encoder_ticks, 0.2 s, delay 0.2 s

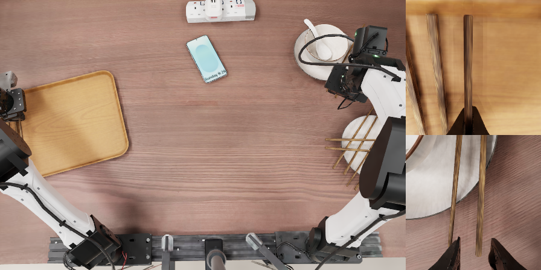R joints -11 107 73 -37 3 15, 402 -340 63, 29 -13 -95, -46 -89 -2, 20. L joints 36 132 104 -63 0 22, 347 521 16, -2 -1 -100, 28 -96 0, 3. Camera 16 18 889, 30 1 -95, -1 -100 -1
1921,3267,2874,1629,2088,2213,20,2460,3551,3230,1337,2049,2301,3

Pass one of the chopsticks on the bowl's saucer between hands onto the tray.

1918,3272,2878,1626,2096,2212,19,2460,3551,3230,1337,2050,2302,0
